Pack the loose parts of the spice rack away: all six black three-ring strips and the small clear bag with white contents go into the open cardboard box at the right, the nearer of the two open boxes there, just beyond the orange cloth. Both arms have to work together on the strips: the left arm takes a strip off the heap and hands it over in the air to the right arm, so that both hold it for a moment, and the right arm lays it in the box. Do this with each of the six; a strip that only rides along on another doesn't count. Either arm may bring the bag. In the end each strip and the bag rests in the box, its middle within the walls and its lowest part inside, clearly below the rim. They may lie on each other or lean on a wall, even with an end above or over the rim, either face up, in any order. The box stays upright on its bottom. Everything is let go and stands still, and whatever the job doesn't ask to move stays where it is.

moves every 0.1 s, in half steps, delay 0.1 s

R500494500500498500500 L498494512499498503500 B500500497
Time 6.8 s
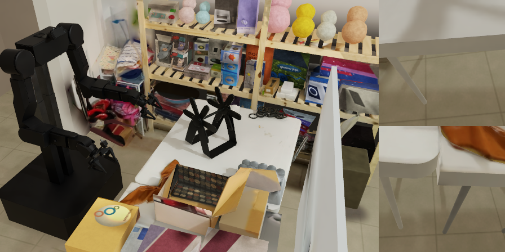C534 R407797596575554462463487408099e296772634 L457798722581554479466514407099e349772769

R500490500501496502500 L494490522498496507500
R500478500503490503500 L491474553497488514500
R502462495503486503500 L485464583498484518500
R500444483501482504500 L483448616497478520489
R505432485503480503500 L480442635496474527489
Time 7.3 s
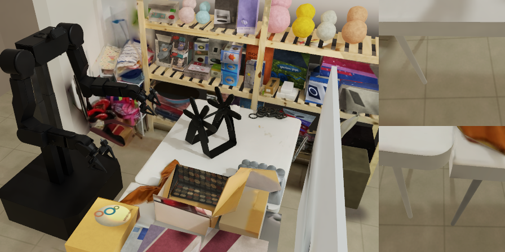C534 R406796599575560473472491404099e295771631 L453795732574566484473507404096e347771772

R508416477499480503500 L481438643498472527486
R512414480500480504500 L483440647498472527491
R510416481498480507500 L478450646496472527494
R511414485501480508500 L477454649498472529500
R510414483500482511500 L475460650499472530500
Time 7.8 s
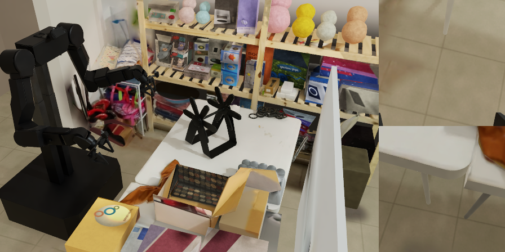C534 R408782599572569492493496400099e298766618 L447785767552586495497497400078e348766786

R512414482497482510500 L478462651499470530500
R514414486498482512500 L478470651496470534500e519390658
R512418487498484516500 L476476651496472534500e518340693
R516422492496486517500 L465484677518480540500
R518428491497488519500e545434428 L468490651502474538500
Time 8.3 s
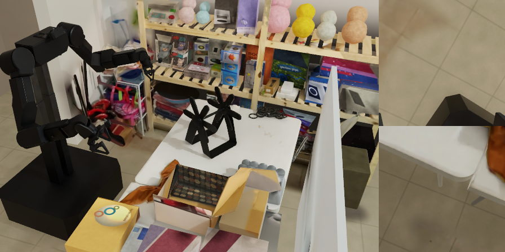C534 R409765597562578504508500400099e307759606 L441777799528596499521493402078e352747814

R517440495500490515500e534430428 L471504621498476533500e517388569
R509456479491494516500 L471500621506480532500e519394555
R506476487498498512500 L481498583503486523500
R509486496501498508500e507452458 L485504553501490514500
R500496489497500508500e498464467 L487510522499494509500e506472510
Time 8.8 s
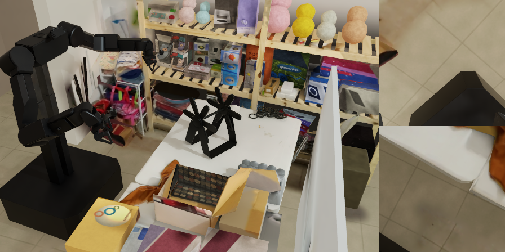C534 R413751598552585509516501401099e317747594 L436773828505600501540499408078e356721831

R496498480493500503500 L493506509e506476509
R501500491 L494498511506502504500
R498502490 L498498507
R498502490 L496500506
R498502490 L496500506
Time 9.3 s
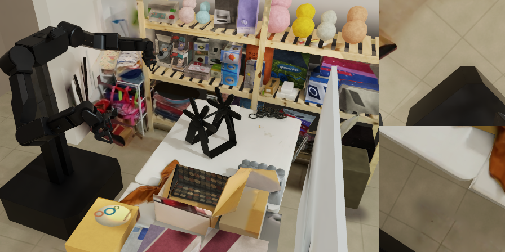C534 R413751598550586509517501401099e317743590 L435775830501600499541499409078e357718832

R498500490 L498498505
R497500493 L499496503
hold
hold
hold
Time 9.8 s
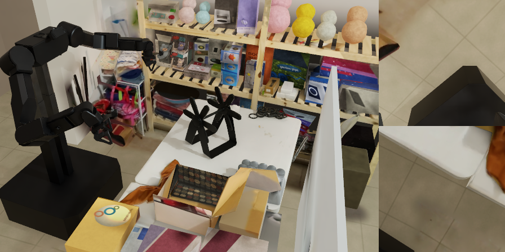C534 R413751597549587508516500401099e317742590 L434775830501600500541500409078e357718832

hold
B504503497
B508506495
B512509493
B515511492
B517512492
B517512492
B517512492
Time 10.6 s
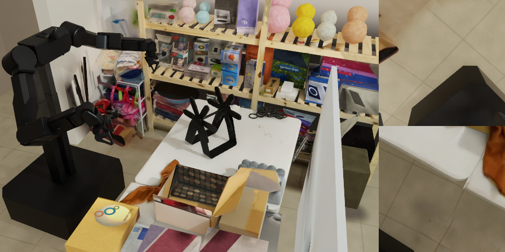C534 R414751596549587508515500401099e318742590 L439775829500600500540500408078e362718832

B517512492
B517512492
B517512492
B517513492
B517513492
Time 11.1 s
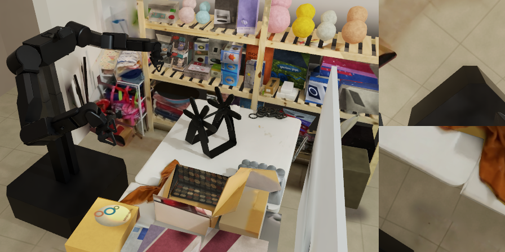C534 R418751594549587506513500401099e322742591 L449775827500600500538500407078e371718832

B516513492
B516513492
B516512492
B517512492
B517512492
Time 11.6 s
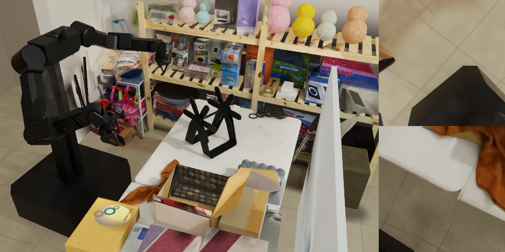C534 R422751594550587505511500401099e326742592 L457775826500600500536500407078e379718832

B517512492
B517513492
B517513492
B516513492
B516512492
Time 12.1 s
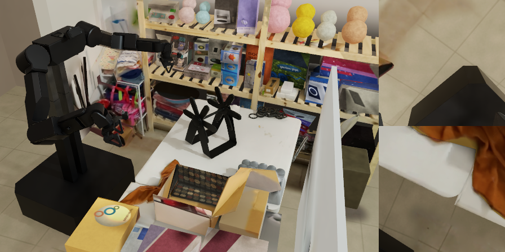C534 R426751592550587504509500400099e329742593 L465775824500600500534500406078e388718831

B516512492
B517512492
B517512492
B517513492
B517513492
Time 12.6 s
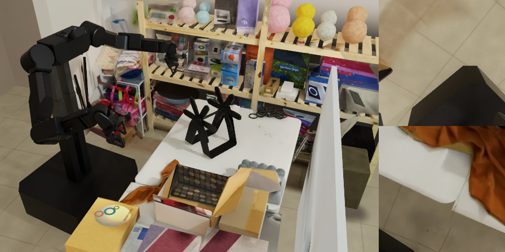C534 R429751591550587503507500400099e333742593 L474775821500600500532500405078e396718831

B517513492
B517513492
B516512492
B516512492
B516512493
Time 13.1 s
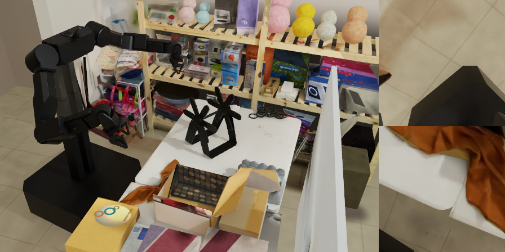C534 R433751590550587502505500400099e337742594 L482775819500600500530500405078e405718830

B516512492
B517513492
B517513492
B517513492
B517513492
